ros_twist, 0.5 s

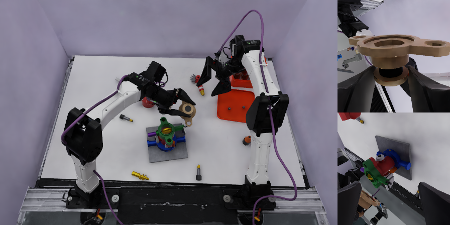R 410 -148 196, 4 66 -75, -6 -75 -66, 81. L 278 -66 239, -15 -81 -57, 86 -39 32, 44. Camera -166 15 965, 51 0 -86, 0 -100 0

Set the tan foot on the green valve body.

right_twist: {linear: {x: 0.000, y: 0.000, z: 0.000}, angular: {x: 0.00, y: 0.00, z: 0.00}}
right_gripper: {position: 0.082}
left_twist: {linear: {x: -0.027, y: 0.093, z: -0.017}, angular: {x: 0.01, y: 0.36, z: 0.14}}
left_gripper: {position: 0.000}
